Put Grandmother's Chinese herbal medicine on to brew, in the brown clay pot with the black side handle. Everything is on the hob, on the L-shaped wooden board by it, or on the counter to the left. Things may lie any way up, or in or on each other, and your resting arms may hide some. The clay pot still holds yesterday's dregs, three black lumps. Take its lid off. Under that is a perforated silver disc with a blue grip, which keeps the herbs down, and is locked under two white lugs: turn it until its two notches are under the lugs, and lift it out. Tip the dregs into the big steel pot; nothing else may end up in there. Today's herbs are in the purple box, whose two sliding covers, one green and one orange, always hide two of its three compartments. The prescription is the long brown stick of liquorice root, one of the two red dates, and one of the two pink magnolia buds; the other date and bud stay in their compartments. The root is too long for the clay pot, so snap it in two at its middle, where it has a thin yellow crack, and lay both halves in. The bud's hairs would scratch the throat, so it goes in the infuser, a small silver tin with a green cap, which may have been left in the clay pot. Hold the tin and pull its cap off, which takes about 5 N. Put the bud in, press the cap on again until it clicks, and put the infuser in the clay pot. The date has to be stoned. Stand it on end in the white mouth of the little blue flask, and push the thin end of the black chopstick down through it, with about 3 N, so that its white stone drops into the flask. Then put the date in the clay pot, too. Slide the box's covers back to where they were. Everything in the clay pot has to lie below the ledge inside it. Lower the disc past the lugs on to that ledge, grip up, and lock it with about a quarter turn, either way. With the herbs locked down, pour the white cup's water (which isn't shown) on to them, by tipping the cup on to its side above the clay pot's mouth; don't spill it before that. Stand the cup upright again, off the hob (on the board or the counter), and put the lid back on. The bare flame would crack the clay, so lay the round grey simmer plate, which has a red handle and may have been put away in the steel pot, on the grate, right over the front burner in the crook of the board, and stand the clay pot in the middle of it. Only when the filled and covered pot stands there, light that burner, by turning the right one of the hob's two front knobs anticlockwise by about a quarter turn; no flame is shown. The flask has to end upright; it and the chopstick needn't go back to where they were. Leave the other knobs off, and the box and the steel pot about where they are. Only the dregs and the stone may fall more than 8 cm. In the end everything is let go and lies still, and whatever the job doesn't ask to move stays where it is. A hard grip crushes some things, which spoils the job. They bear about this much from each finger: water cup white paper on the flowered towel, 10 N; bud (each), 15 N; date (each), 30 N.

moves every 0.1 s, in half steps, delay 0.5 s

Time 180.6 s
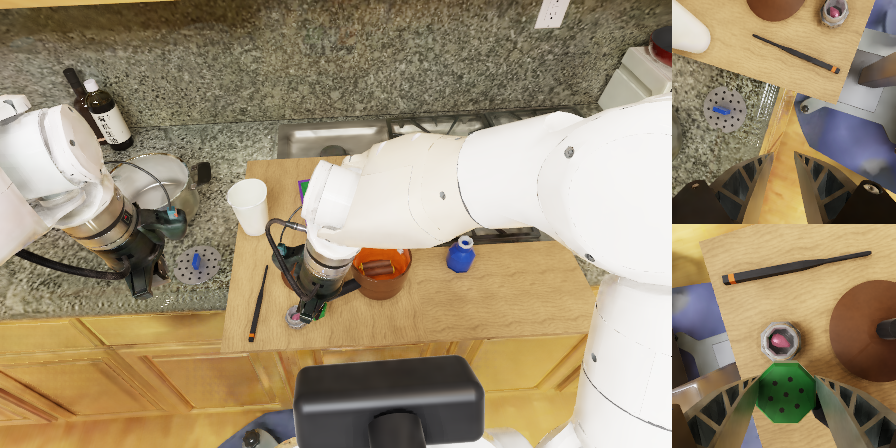C550 R483660341476597507525499597043e547540296 L427630339504598517535515408017e418542249

L492496498
L496498500
hold
hold
R490504501503498512490
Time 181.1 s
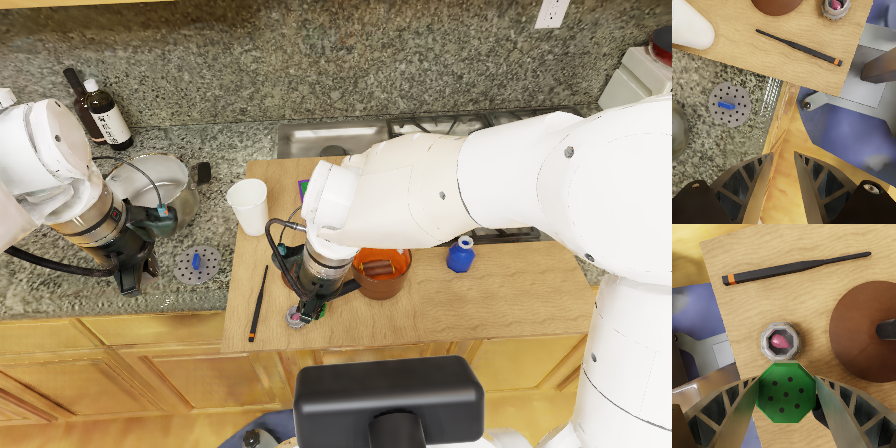C550 R483659341476597507525499597043e547540296 L424628339503598518534516407017e418542248

R482508501507496522490
R486510497505494524490
R488508499503494520490
R492506500501498514490
R494508500501500510490
R496510500502498506490
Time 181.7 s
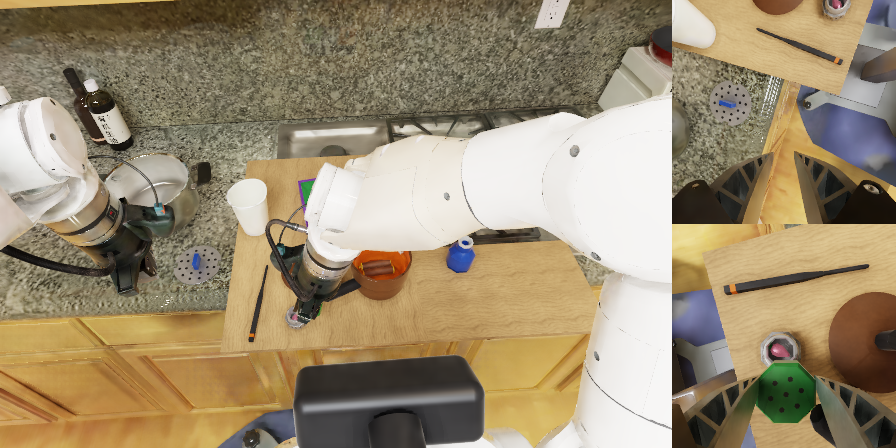C550 R480660342470595509524498597043e549540297 L423628339502598518534516407017e418542248

R498512500500498504490
R496510500500498504490
R498508500
R502504500
hold
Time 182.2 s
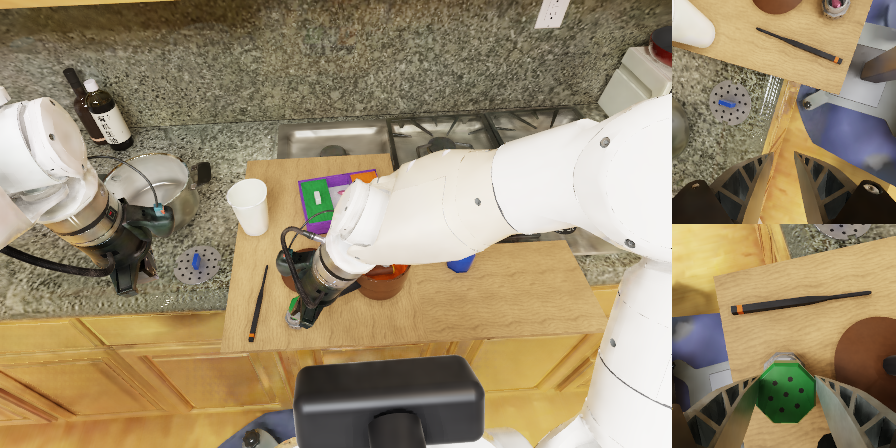C550 R476662342456589511521498598043e555542300 L423628339502598518534516407017e418542248

hold
hold
R502506500
R502512500
R502510500
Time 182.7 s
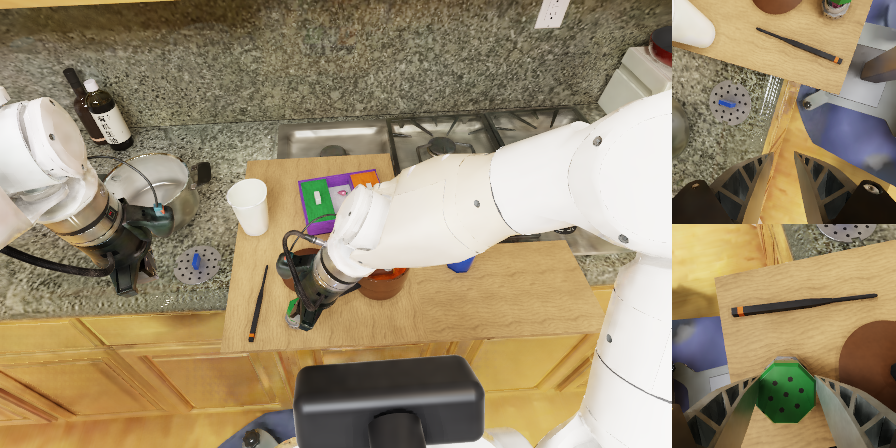C550 R476663342454588510520499598043e555543301 L423628339502598518534516407017e418542248

R496506500
R490502501
R488502501
R488502501
R488500501
R490500501
R492502502499500486490
